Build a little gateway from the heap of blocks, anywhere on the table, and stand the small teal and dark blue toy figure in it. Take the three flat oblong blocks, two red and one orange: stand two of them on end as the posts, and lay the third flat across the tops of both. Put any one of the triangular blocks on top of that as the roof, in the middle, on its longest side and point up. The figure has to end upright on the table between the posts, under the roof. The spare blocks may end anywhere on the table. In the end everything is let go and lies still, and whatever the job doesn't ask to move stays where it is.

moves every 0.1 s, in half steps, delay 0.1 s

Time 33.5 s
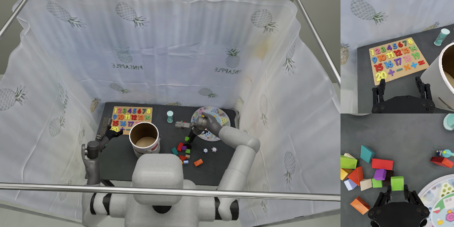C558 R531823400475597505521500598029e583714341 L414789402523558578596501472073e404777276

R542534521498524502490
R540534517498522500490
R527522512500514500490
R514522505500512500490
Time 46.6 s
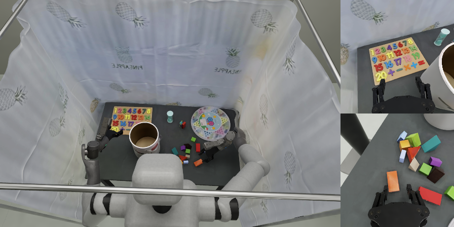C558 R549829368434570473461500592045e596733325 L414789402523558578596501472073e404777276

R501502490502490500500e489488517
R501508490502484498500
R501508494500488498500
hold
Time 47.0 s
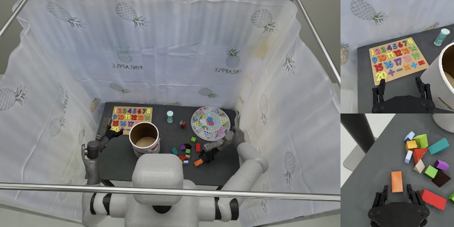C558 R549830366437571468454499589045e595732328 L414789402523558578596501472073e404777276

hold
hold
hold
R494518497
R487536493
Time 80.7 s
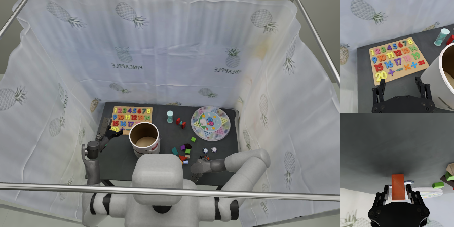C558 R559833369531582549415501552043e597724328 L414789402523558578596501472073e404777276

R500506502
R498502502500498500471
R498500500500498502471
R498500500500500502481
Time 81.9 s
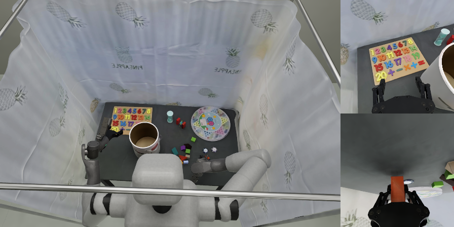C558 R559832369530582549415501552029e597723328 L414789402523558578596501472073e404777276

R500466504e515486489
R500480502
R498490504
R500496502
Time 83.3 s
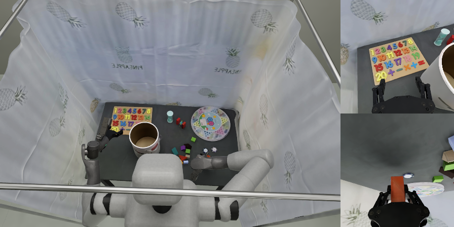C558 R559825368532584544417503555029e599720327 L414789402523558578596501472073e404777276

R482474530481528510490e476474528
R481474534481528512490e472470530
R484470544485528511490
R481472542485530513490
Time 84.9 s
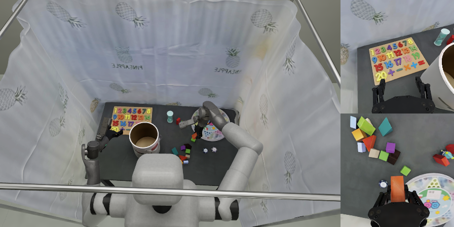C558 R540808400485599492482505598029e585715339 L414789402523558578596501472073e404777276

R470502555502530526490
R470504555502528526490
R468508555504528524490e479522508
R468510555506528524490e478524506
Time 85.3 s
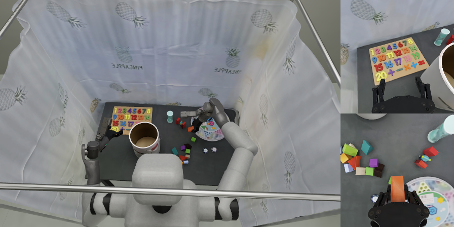C558 R535808410468595498500502600029e582720341 L414789402523558578596501472073e404777276

R472514552508528523490
R470516553506528526490
R470520549506528526490
R470522547508528525490
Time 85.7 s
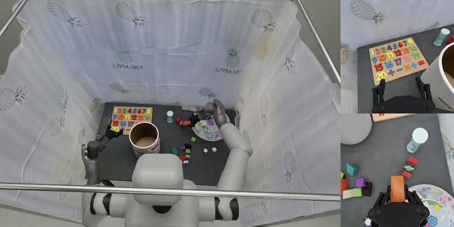C558 R527809424451586513522498597029e577726341 L414789402523558578596501472073e404777276

R473528540508528523490
R473530536508528523490
R482522520505516514490
R485524513505516514490
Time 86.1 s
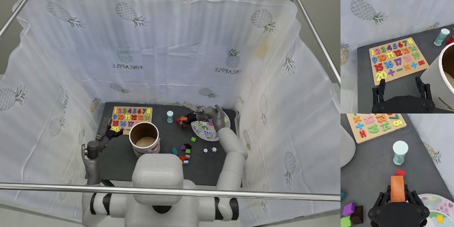C558 R522813432441576529541497591029e575734340 L414789402523558578596501472073e404777276

R484520519507520517490
R485526511503518516490
R487522507505516512490
R488520505505514512490
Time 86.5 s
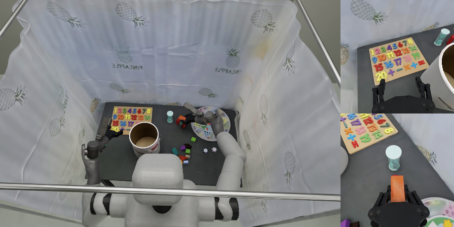C558 R519816436438569538551497586029e574738338 L414789402523558578596501472073e404777276

R490520499503510512490
R494518502503510508490
R494516502503510508490
R492514499503510510490
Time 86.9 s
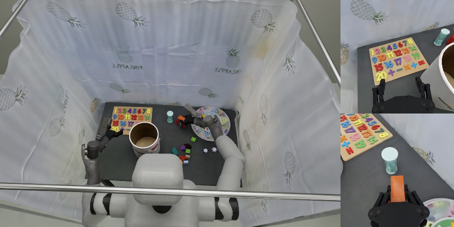C558 R518819438438562547559498581029e574743336 L414789402523558578596501472073e404777276

R492516497503510510490
R496514494502508506490
R500510496
R498504498
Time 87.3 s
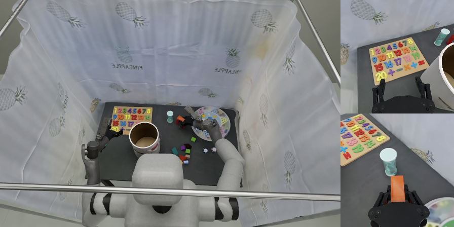C558 R517821438438558552564499577029e575746334 L414789402523558578596501472073e404777276

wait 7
R500504498
R502510498
R502512500
R500512498
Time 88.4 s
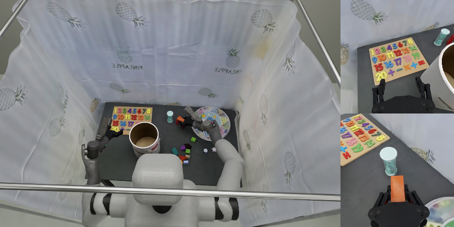C558 R517823437438558553564499577029e574747333 L414789402523558578596501472073e404777276

R500510498
R500508498
R500504498
R500502498500500500517
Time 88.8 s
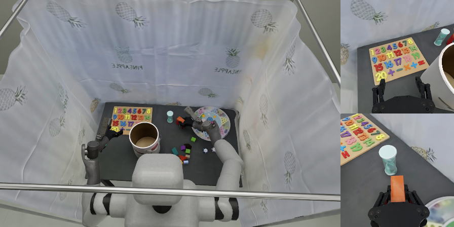C558 R517824438438558553564499576029e573747334 L414789402523558578596501472073e404777276

R500502498500500500517
R500502498500500500513
hold
hold
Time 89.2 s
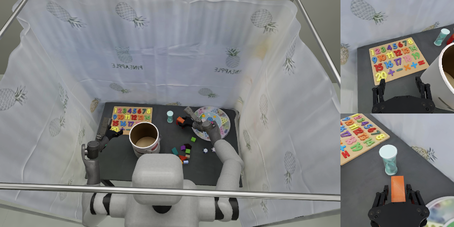C558 R516824437438558553564500576044e573747333 L414789402523558578596501472073e404777276

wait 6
R504492498
R507482493
R513468491
R515456489
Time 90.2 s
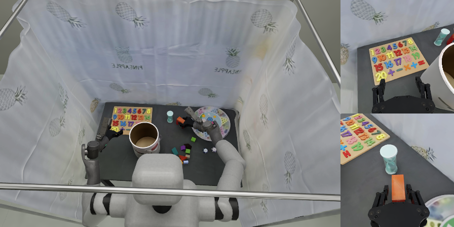C558 R518822436438558553564500576044e577747332 L414789402523558578596501472073e404777276

R511460487502496506500
R507472485503492512500
R513492463503488514500
R523506442503488512500
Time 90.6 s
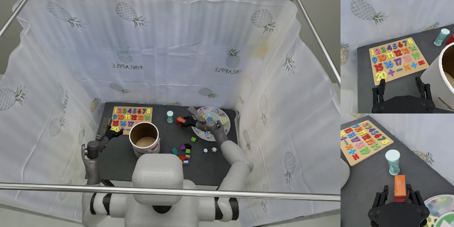C558 R519816432432553551561502579044e584745329 L414789402523558578596501472073e404777276

R525512438501488510500
R519512438503488508500
R519514436502490506500
R522520432502490506500
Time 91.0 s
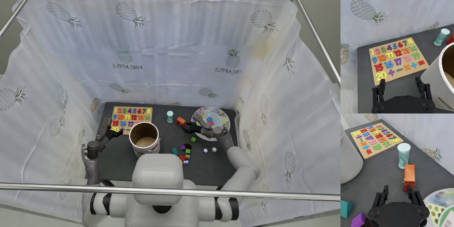C558 R524817420425547546554503584044e591746322 L414789402523558578596501472073e404777276

R522520430502488504500e527514458
R522522430502488502500e526512456
R523516436502490504500
R513512461
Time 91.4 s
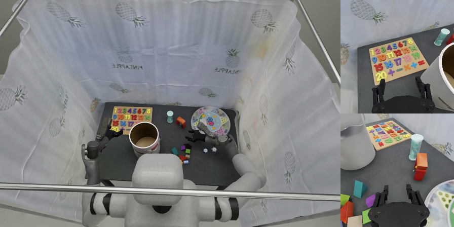C558 R528821406420544540546503589044e596748315 L414789402523558578596501472073e404777276

R511512467500494500500
R507510463502490502500
R513516461502490500500
R511514469502494500500
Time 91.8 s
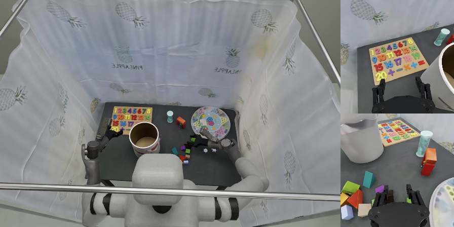C558 R530822399417543537541502591044e598748312 L414789402523558578596501472073e404777276

R512512475502496500500
R506510479500494500500
R505506486
R503508490502496498500
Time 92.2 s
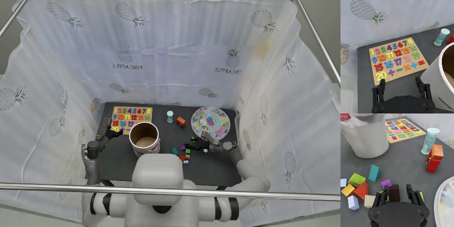C558 R532824394416542533537501593044e599748310 L414789402523558578596501472073e404777276

R503510490502494498500
R503510490502494500500
R501510492502494500500
R501510492500494498500
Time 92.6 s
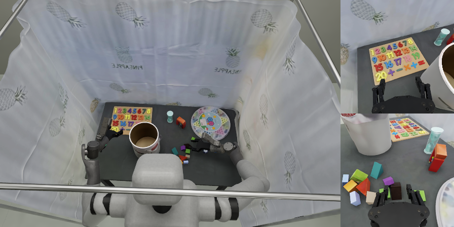C558 R532826392415542531534499594044e599748310 L414789402523558578596501472073e404777276

R500506496
hold
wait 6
R490518505
R481534508
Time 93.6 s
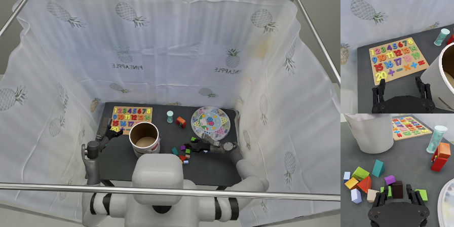C558 R532827391414543529532499595044e598749311 L414789402523558578596501472073e404777276

R478532506
R486524503
R492516501
R494512499
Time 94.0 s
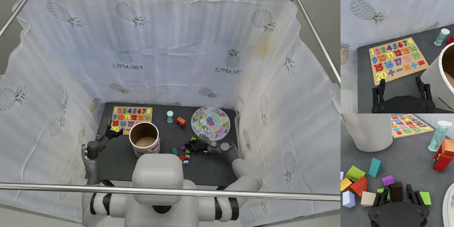C558 R529832393414543529532499595044e593753314 L414789402523558578596501472073e404777276

R498508498500500502470
R500504496500500502470
R500502498500500500481
R502502498500500500487
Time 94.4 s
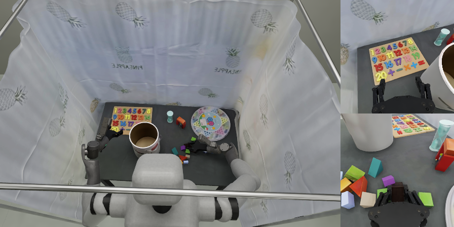C558 R528833393414542529531499595029e591753314 L414789402523558578596501472073e404777276

R502502498500500500487
R502502498500500500487
R508498499
R516496499
R526482500
R528468502
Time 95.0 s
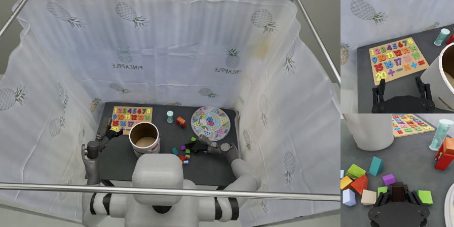C558 R530833392414542528531499595029e593753314 L414789402523558578596501472073e404777276

R522448502
R514434503
R508454505
R502480506
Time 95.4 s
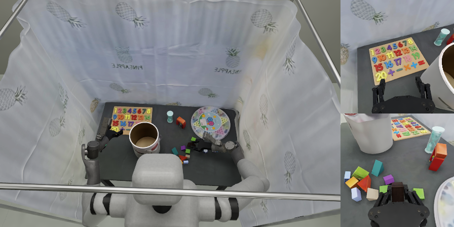C558 R534824392414543529531499595029e599748311 L414789402523558578596501472073e404777276

R496494502
R496496502
R498496502
R498496502
R498496502
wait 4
R492482519498500502490
R485464539499502506490
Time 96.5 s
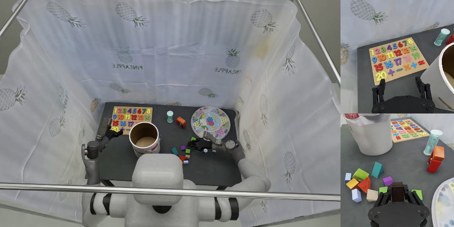C558 R534823392414542529531499595029e600747311 L414789402523558578596501472073e404777276

R479460558500504506490
R479470564
R475472566500504502490
R486480545
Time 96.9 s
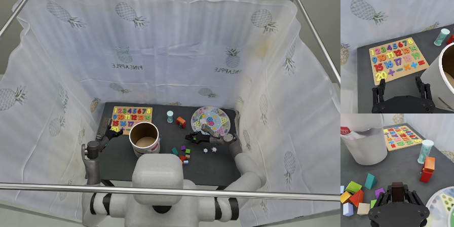C558 R530816403413539530533501594029e595747317 L414789402523558578596501472073e404777276

R486486543498506500490
R481486556498508500490
R472476569500508502490
R484486544500506500490
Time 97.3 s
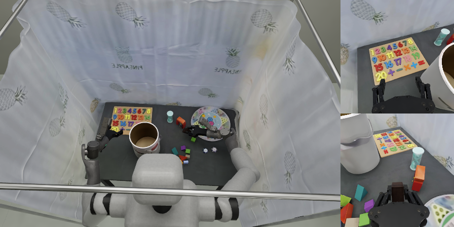C558 R526812414414539533537502593029e590747323 L414789402523558578596501472073e404777276

R486490545500510498490
R483492556498514498490
R473486558500512500490
R484490544500508500490
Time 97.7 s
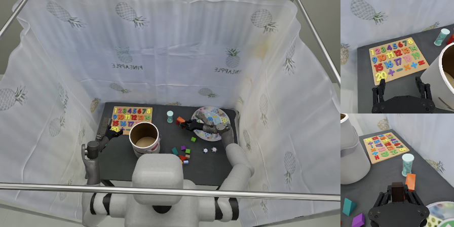C558 R522810423417540538543502590029e585747327 L414789402523558578596501472073e404777276

R489498535500512498490
R493504533498516496490e492512497
R486504525498514496490e492512497
R488502521500512500490
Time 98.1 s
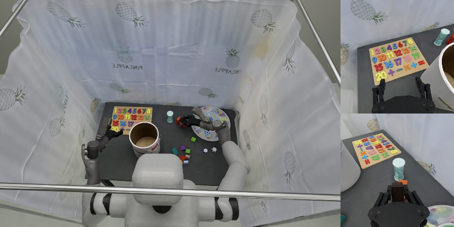C558 R519809432422542547552501585029e580747330 L414789402523558578596501472073e404777276

R489504515500508500490
R493506511498508500490
R495506506
R496510504500506498490
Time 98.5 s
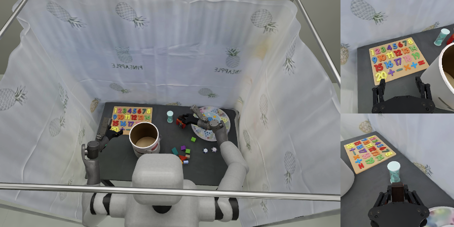C558 R518809436425542552557501582029e579748329 L414789402523558578596501472073e404777276

R499512506500510496490
R498516500498512496490
R500514500498512498490
R500510498
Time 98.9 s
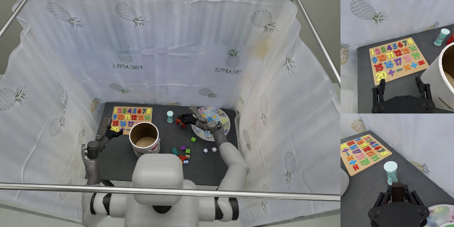C558 R517810437430543556563500578029e580749328 L414789402523558578596501472073e404777276

R500506498
R502504498
R502504498
R502504498
R502506498
R502504500
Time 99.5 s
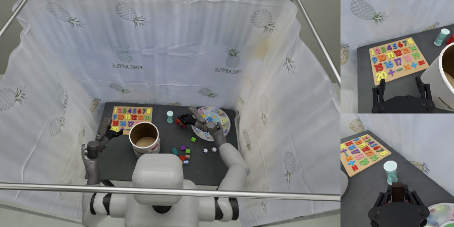C558 R517811437431543558564500576029e580750328 L414789402523558578596501472073e404777276

hold
hold
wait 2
R500506500
R500510500
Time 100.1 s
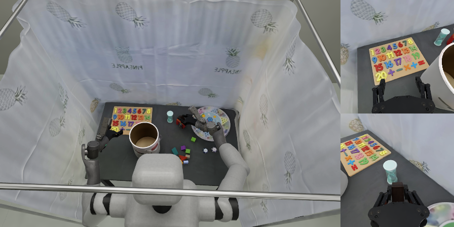C558 R517812437431544558565500576029e580750328 L414789402523558578596501472073e404777276

R500512498
R500510498
R500510498
R500508498
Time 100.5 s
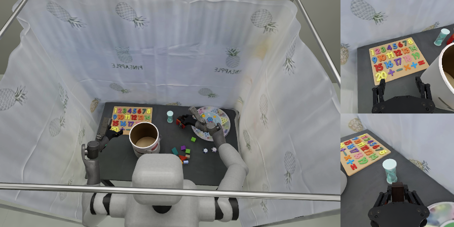C558 R517813437431543558565500576029e579751328 L414789402523558578596501472073e404777276

R500506498
R500504498500498498517
R498504498500498498516
R498500500500500500512
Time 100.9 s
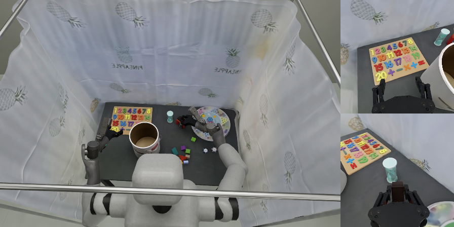C558 R517814437431544558564500577037e579751328 L414789402523558578596501472073e404777276

hold
hold
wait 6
R504496498
R506492498
